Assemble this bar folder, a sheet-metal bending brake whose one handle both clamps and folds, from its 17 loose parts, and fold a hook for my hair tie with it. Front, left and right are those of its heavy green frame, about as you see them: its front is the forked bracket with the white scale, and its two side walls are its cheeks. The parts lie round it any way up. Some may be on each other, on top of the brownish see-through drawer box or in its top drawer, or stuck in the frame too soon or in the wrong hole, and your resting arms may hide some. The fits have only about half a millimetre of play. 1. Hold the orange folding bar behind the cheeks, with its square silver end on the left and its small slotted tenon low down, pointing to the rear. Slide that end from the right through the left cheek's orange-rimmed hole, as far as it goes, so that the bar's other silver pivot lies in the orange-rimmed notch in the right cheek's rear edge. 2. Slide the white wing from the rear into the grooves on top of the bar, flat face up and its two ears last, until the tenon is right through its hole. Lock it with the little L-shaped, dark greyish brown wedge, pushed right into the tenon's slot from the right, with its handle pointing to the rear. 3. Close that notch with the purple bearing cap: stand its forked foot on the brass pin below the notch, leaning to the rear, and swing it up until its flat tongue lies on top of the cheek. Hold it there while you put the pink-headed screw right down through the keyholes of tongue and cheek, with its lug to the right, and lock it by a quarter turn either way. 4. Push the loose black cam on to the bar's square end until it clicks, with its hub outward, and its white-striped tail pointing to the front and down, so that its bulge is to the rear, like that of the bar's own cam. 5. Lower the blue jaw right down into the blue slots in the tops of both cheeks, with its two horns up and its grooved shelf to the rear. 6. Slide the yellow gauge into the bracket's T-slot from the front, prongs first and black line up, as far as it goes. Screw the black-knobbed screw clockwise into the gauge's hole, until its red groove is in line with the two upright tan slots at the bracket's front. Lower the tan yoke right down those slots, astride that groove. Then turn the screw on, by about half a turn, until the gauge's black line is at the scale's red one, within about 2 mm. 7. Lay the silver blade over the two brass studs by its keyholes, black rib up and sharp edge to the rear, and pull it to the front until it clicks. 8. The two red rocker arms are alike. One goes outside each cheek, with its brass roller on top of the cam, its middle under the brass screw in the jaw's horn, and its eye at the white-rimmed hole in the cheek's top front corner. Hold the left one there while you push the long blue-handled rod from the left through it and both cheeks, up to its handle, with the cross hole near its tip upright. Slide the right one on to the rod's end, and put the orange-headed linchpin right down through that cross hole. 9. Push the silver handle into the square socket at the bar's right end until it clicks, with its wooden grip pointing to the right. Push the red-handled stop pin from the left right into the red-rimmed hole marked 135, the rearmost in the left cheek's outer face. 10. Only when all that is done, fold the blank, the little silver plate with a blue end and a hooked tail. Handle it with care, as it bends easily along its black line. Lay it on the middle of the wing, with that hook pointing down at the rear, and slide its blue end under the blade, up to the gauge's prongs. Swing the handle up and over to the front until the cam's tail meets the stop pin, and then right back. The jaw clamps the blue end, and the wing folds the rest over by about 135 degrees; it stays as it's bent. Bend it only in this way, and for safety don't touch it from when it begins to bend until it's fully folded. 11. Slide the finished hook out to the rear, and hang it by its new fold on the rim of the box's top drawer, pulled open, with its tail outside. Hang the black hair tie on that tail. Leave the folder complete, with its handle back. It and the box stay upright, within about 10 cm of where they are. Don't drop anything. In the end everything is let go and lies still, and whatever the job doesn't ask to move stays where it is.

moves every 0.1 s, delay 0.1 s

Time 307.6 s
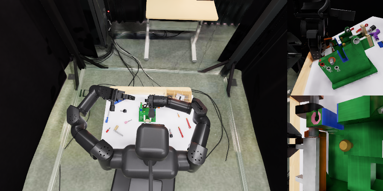C563 R520814399501588547400499503009e592742337 L485789391589545502459579546015e402741324

R496500498500499501505
hold
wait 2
R501496497
R502491494500501499500
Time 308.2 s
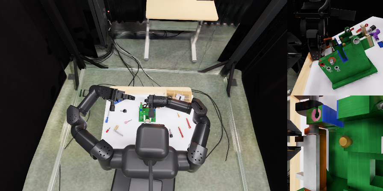C563 R519814399500588547400498503017e592742337 L485789391589545502459579546015e402741324

R502488494
R502486496
R506478491
R511469487
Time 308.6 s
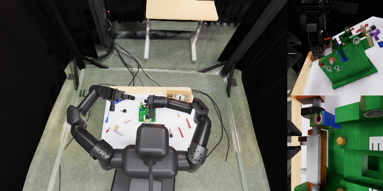C563 R519808395501589546400499503016e595740336 L485789391589545502459579546015e402741324

R512464486
R511464486
R511465485
R511465485
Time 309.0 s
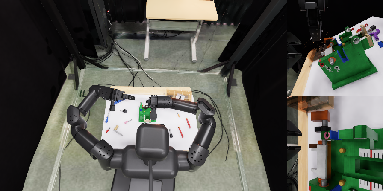C563 R523797389501589546400499503016e600736335 L485789391589545502459579546015e402741324

R508477492
R504490499
R503499501
R503500501
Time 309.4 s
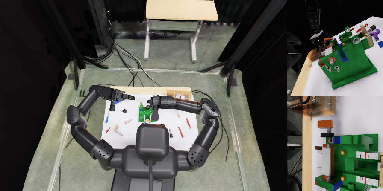C563 R524790385500588547400499503016e604733333 L485789391589545502459579546015e402741324

R503500501
R503500501
R503500501
R502500501
R502500501
R502500501
R502500501
R502500501
R502500501
hold
R502500501e500499500
R503501503503498499500e503497499
R506502506506495499500e507495497
R509503507508492499500e511493494
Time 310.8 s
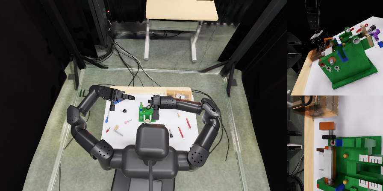C563 R526790387500587550400499501016e605732333 L485789391589545502459579546015e402741324

R512504508509490498500e515491492
R514505506510488497500e517490490
R516506503511485496500e520489487
R518508498511483496500e523487484
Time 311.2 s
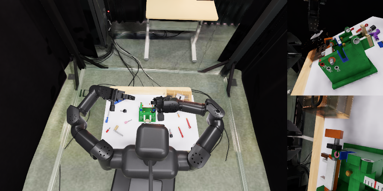C563 R531791390492578563402504482016e612728328 L485789391589545502459579546015e402741324

R520511493509481495500e524487481
R522514486507479494500e525487478
R522517479505478494500e525488476
R523520471503478493500e525489473
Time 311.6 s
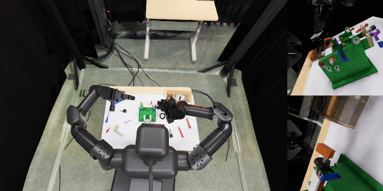C563 R538797386477571567412514455016e622724319 L485789391589545502459579546015e402741324

R523522464501478493500e525491471
R523523457498477494500e524493468
R523524452496478494500e523495467
R522524448495479494500e520497466
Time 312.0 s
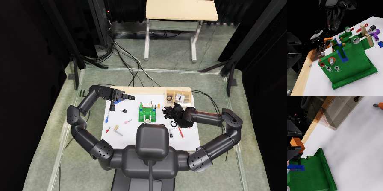C563 R546805372464573558431520431016e630721309 L485789391589545502459579546015e402741324

R518523445494480495500e518500467
R516521445493482495500e516502467
R513518446493484496500e514504468
R510514448493485497500e512505469
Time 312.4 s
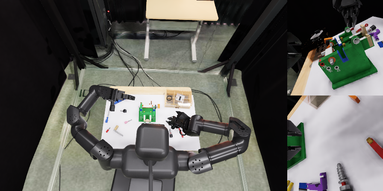C563 R553814351456580540455518413016e637721296 L485789391589545502459579546015e402741324

R507512451493487498500e510507471
R504509457493488498500e507508474
R502507462494490499500e506508478
R500504469496492499500e504507481
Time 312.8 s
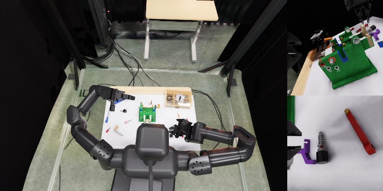C563 R556818333453585523473511404016e641724285 L485789391589545502459579546015e402741324

R499503475496494500500e503506485
R498501483497495500500e502505489
R499501490498497500500e501503493
R499500495e500501497
